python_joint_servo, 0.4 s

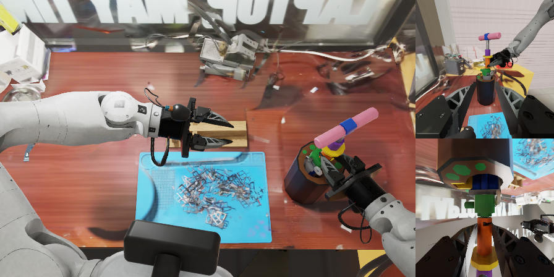R joints 90 -25 -138 -117 -93 37 -20, 395 -282 264, 75 61 -28, -63 78 2, 26. L joints -17 -43 46 -106 -88 -26 -30, 392 -43 306, 9 -98 -17, -100 -9 0, 43. Camera 0 -62 1121, 41 7 -91, 17 -98 0
right.servo_j([1.569, -0.429, -2.403, -2.037, -1.626, 0.653, -0.346])
right.gripper.move(0.026)
left.servo_j([-0.294, -0.745, 0.800, -1.843, -1.529, -0.460, -0.517])
left.gripper.move(0.043)

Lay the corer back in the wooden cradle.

right.servo_j([1.614, -0.434, -2.421, -2.046, -1.620, 0.640, -0.357])
right.gripper.move(0.000)
left.gripper.move(0.044)
